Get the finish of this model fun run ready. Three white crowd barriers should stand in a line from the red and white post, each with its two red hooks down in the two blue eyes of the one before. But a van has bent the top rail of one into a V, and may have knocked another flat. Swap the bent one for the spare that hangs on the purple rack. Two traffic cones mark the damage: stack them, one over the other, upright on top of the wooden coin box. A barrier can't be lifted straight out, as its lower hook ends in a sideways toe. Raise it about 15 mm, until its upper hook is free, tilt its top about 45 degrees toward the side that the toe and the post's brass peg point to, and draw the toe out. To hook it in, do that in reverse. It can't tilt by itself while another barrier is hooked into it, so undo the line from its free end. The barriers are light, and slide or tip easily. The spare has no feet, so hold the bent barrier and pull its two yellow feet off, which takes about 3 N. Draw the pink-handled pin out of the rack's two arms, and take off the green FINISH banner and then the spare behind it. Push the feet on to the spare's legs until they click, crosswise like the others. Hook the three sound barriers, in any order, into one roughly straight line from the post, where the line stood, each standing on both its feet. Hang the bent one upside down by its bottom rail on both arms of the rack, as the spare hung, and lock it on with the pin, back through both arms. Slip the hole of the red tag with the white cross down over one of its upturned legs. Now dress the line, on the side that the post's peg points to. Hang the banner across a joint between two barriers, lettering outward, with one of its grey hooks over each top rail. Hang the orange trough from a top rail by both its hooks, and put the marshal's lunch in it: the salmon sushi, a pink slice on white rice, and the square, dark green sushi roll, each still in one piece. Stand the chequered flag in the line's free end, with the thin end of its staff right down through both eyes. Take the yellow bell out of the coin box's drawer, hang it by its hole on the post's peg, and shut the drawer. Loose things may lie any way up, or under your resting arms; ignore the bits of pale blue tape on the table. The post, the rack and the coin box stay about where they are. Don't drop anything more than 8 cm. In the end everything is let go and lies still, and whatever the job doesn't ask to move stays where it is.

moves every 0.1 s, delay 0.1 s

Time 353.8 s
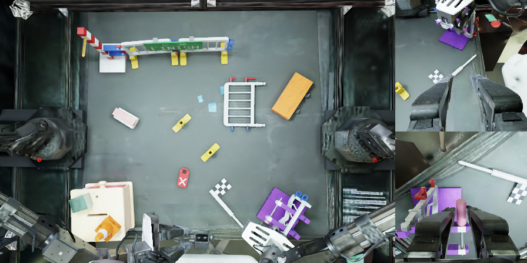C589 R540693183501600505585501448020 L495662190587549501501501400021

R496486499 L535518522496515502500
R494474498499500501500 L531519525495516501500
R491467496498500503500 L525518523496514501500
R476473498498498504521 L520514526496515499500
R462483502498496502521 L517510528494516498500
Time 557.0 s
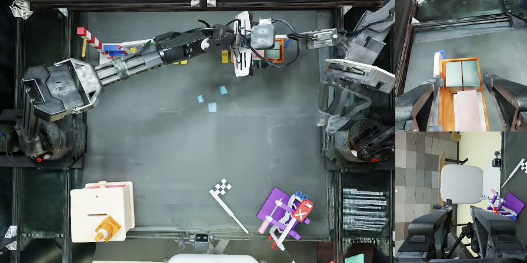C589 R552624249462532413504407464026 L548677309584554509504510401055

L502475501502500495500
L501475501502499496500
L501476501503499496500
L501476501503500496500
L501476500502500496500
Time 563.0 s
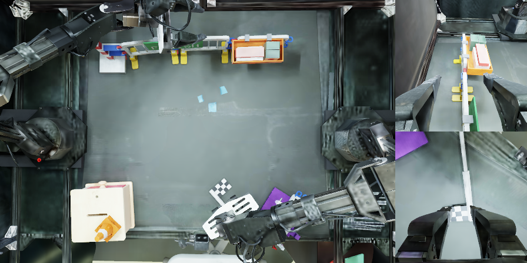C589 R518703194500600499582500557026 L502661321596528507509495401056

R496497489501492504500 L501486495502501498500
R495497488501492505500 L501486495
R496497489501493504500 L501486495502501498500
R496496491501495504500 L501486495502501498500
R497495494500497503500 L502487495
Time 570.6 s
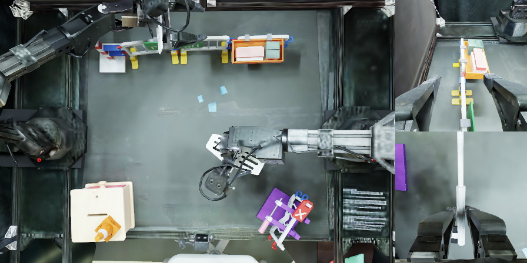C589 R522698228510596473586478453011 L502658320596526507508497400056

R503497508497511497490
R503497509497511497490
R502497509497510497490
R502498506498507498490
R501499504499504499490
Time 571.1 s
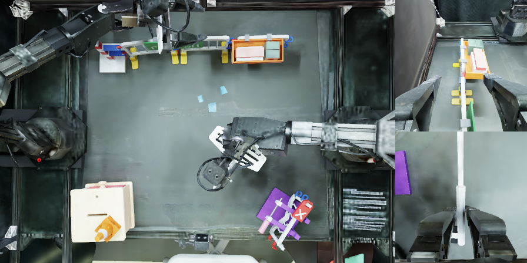C589 R523696231509595469578474443011 L502658320596526507508497400056

hold
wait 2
R502497506498510498490
R504494513496517496490
R505492517495521495490
R506492517494522494490
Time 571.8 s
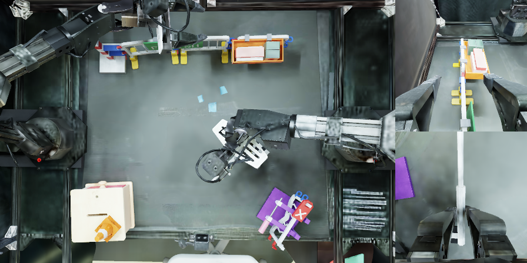C589 R524695234507593465569469434011 L502658320596526507508497400056

R507492516494521495490
R507491515494521495490
R507491515493521495490
R507491515493521494490
R507491515493521494490
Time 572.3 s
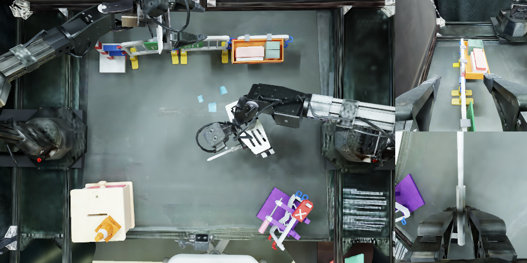C589 R527691241501589455540458419011 L502658320596526507508497400056

R507491514493521495490
R506490514492521495490
R506490514492521495490
R506491514492520495490
R506490514492520495490
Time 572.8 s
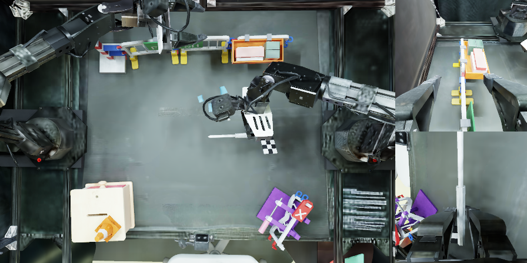C589 R530687248492584446508447416011 L502658320596526507508497400056

R506490513491520495490
R506490513491521495490
R506490513491520495490
R505490514490520495490
R505490514490520496490
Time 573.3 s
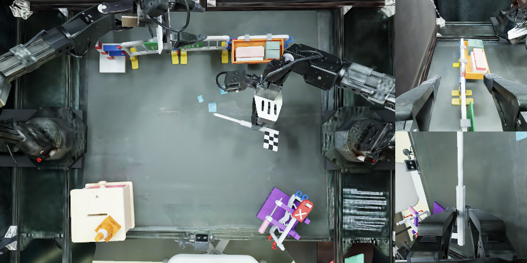C589 R533682254480578440478437426011 L502658320596526507508497400056

R506489514490520496490
R506489514490520496490
R506489514489520496490
R506489513489519496490
R506489514489519497490
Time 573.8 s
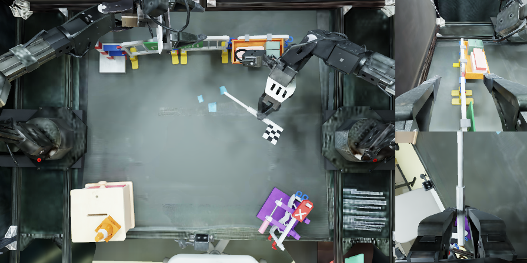C589 R536677261466570437453429447011 L502658320596526507508497400056

R506489514488519497490
R506489515488520497490
R506489515487520497490
R506488515487519498490
R506488515487519499490
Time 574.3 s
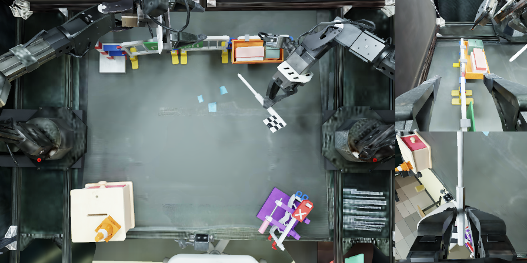C589 R539671267450561439437426477011 L502658320596526507508497400056

R506488515487519499490
R507488515487518499490
R507487516487518499490
R508488517486518500490
R509488516486518500490
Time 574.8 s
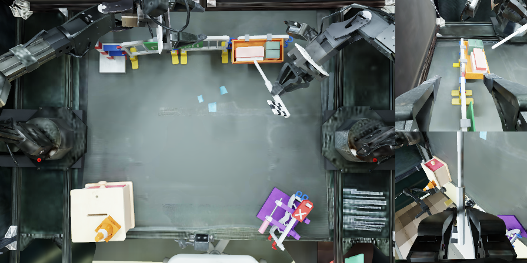C589 R542664274432550446434426514011 L502658320596526507508497400056

R509488517485518501490
R509487516485518501490
R510487517485518502490
R510487517485518502490
R511487517485518503490
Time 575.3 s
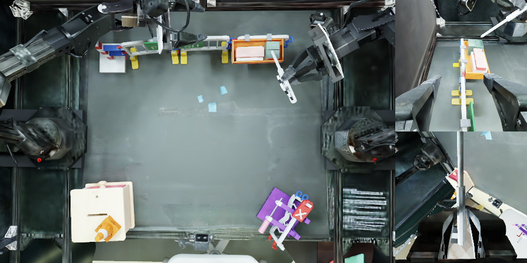C589 R546658280419540457443431545011 L502658320596526507508497400056

R511488518485517504490
R513487518485517504490
R513487518485517505490
R513488518485517506490
R513489519484516507490
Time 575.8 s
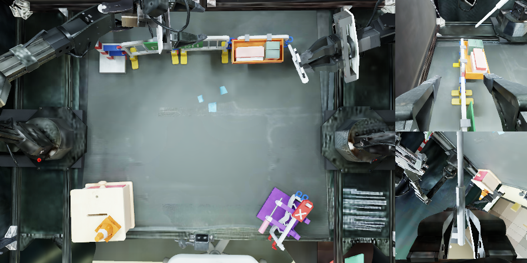C589 R551651286408527473462442572011 L502658320596526507508497400056

R511492521484516508490
R509494522484516508490
R506499524484516509490
R504502526484516509490
R502508526484516510490
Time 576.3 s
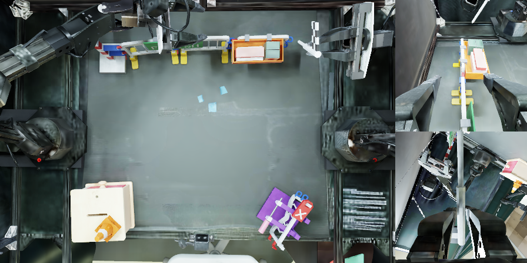C589 R555646295401512492488457589011 L502658320596526507508497400056

R500511527484515510490
R502514529483516509490
R503516529483516508490
R505519527484516507490
R506519524485514506490
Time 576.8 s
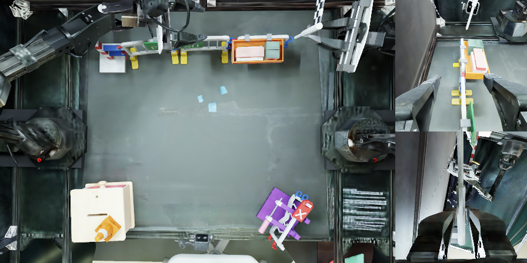C589 R555649306401500515515477596011 L502658320596526507508497400056

R506516519488511505490
R505515515489509504490
R504513512491507503490
R504513511492506503490
R504512509492505502490
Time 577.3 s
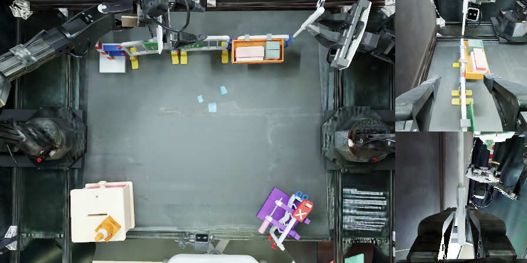C589 R557654313405496532532493595011 L502658320596526507508497400056

R503512508493505502490
R502510506494503502490
R501509503496502501490
R500506502
R500503502
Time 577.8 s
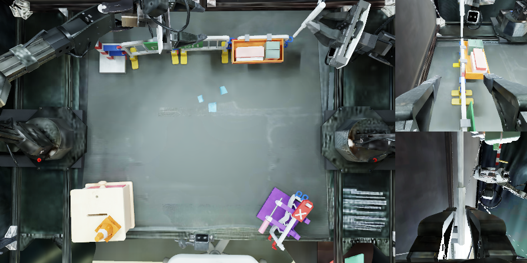C589 R558655315407496536536498593011 L502658320596526507508497400056

R501500503500500500490
R501499503
R500500503
R500501503
R500501504
R500501504
R500501503
R500501503
R500501503
R500501504
R500501503
R500501503
R500501503
R500502503
R500501503
R500501503
R500502503
R500501503
R501501503
R500501503
R500501503
R500501503
R501501503
R500501503
R501501503
R500501503
R500501503
R499507502498500500490
R499512501497500500490
R498515501497499500490
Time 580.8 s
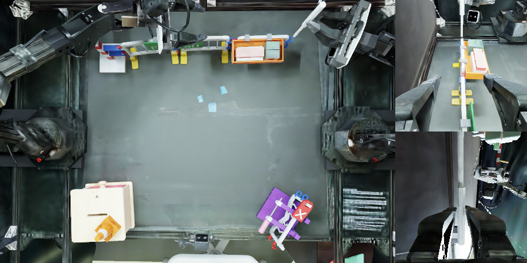C589 R558655316407497537537498593011 L502658320596526507508497400056

R499513500497499500490
R499512499
R498512499
R498512498
R498509498
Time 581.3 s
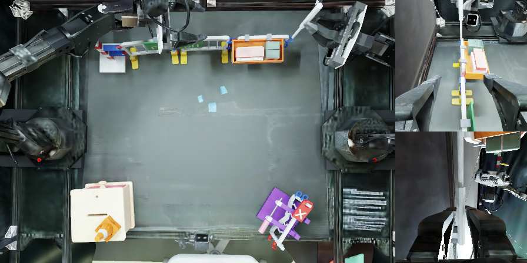C589 R558659316407497537537499593011 L502658320596526507508497400056

R497507497
R498503499
R499500500500500501490
R499499501
hold
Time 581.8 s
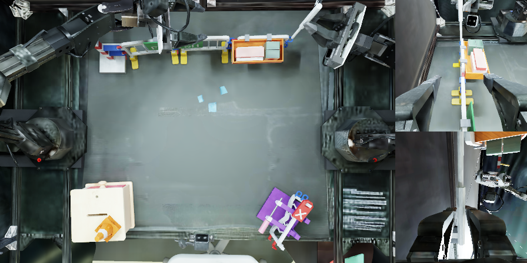C589 R558660317407497537537500593011 L502658320596526507508497400056

R498501499
hold
hold
R498501499
R498501499
R498501499
R498501499
R498501499
R498501499
R498501499
R498501499
R498501499
R498501499
R498501499
R498501499
R498501499
R498501499
R498501499
R498501499
R498501499
R498501499
R499501499
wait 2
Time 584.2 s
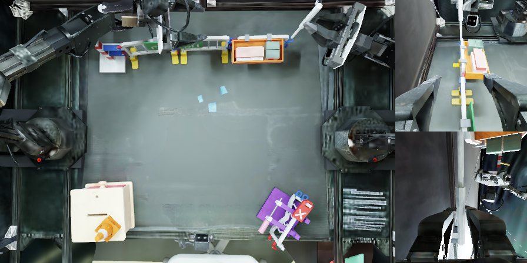C589 R558659317407497537537500593011 L502658320596526507508497400056

hold
R498502498
R497504495
R498503495
R499503496
R500502498
R501500501
R501499503501501499490
R501499502
R501499502
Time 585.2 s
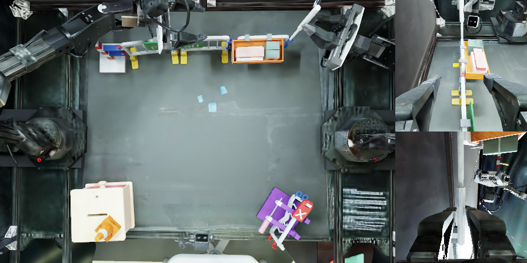C589 R557660316407497537537500593011 L502658320596526507508497400056

R501498502
R501498501
R501498501
R501498501
R500499501
R501499502
R501498502
R501498501
R501498501
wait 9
R499508499498500500490
R499515497
R499518497
R499519496
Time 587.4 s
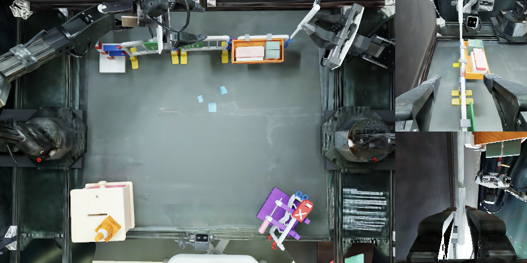C589 R558661317407497538538499593011 L502658320596526507508497400056

R499518496
R499518495
R499517495
R499516494
R499512494
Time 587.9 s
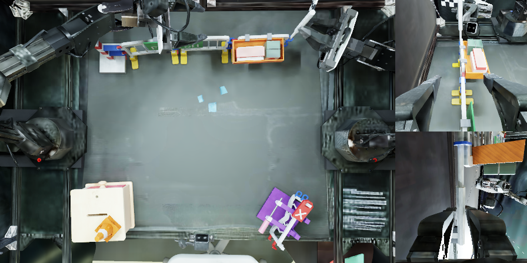C589 R558667317407497538538499593011 L502658320596526507508497400056

R499511495
R499512495
R499512495498500501490
R499509494
R499506494
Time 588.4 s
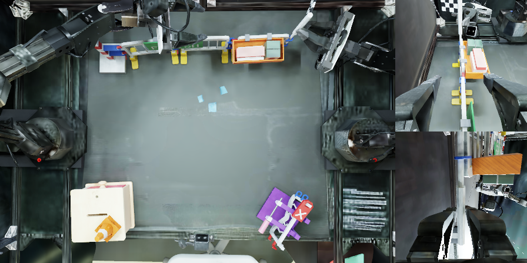C589 R558671317408497538538499592011 L502658320596526507508497400056

R499502495
R499499497500500500490
R500499498
R499500497
R499500497
R499501497
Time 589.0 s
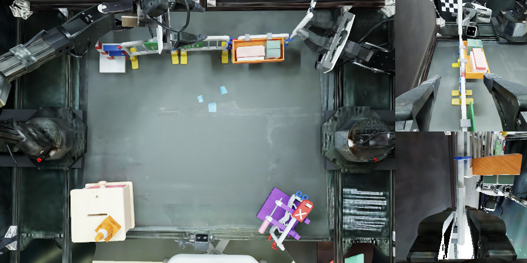C589 R558671317408497539539499592011 L502658320596526507508497400056

R499501497
R499501497
R499501497
R499501497
R499501497
R499501497
R499501497
R499501497
R499501497
R499501497
R499501497
R499501497
R500501498
R500500498
R500500498
R500500498
R500501498
R499500497
R500500498
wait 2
R499508497
R499513496498499500490
R498513496
R498511500500499500490
R499510503502499500490
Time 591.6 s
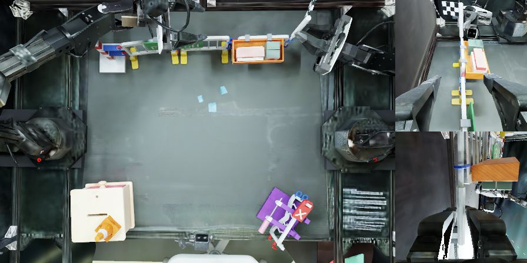C589 R558673316408497538538500592011 L502658320596526507508497400056

R498507502
R500506503
R501506504
R501507505
R502505505
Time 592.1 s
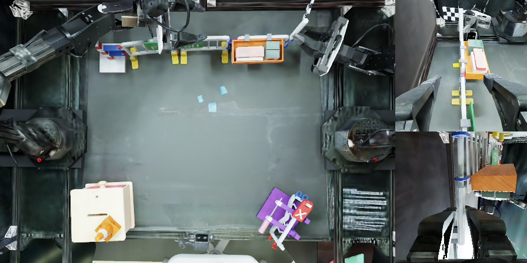C589 R557677316407496537537500593011 L502658320596526507508497400056

R502502504
R501501504
R501499503
R500498501
R500498501
R501498502
R501499502
R501499501
R501499502
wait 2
R501499502
R501499501
R501499501
hold
R500499501502500499516 L512491503501500500486
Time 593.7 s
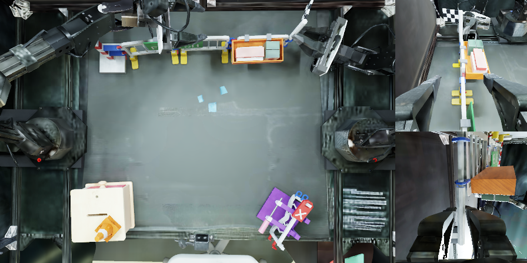C589 R557678316407496537537500593011 L502658320596526507508497400056

R500499501502500500516 L524483504501501499486
R500499501501500500512 L531479504501502499492
R507500498 L533480495502504500500
R514500494 L534481488503506501500
R519500492499501500500 L535481482504507502500
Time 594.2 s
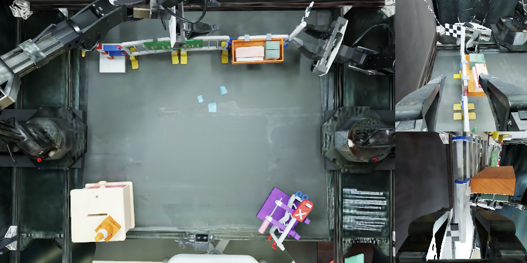C589 R558678316407496536537498593025 L512650321597525505505498400043

R514501493 L523487487504505501500
R512501493 L514492479504506502500
R512501492 L508493470505508503500
R517500492 L507491462505510503500
R513501493 L506488467505509501500
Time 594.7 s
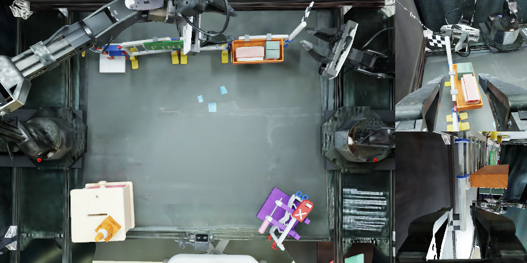C589 R565677314407496537537498593025 L521647311595530496495502400043

R506501496 L501493468504508501500
R501501497 L496499466504509503500
R500501497 L493504460504510504500
R500501497 L494507466503509504500
R500501498 L492507466503509504500
